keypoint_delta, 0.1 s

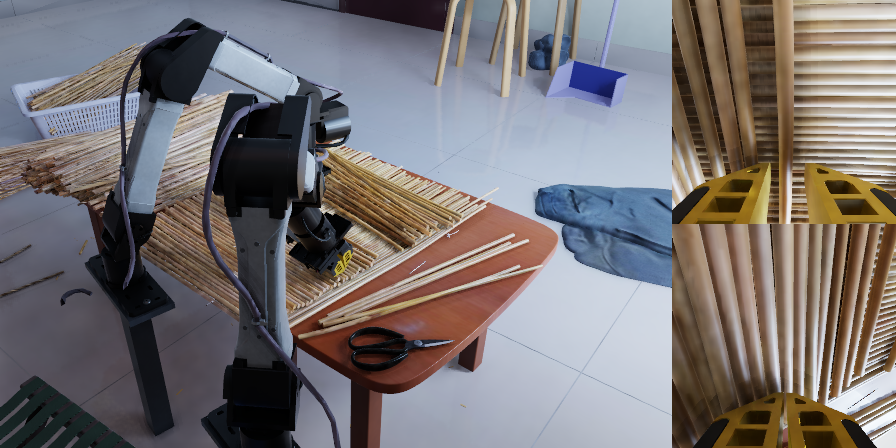R 3 643 883, 38 86 34, 62 -51 60, 0. L -72 648 1077, -2 100 -2, 71 3 70, 18. Camera 671, 0 53 85, 100 0 0

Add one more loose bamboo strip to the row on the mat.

R496508498491505495491506496 L504492502497499497504499503
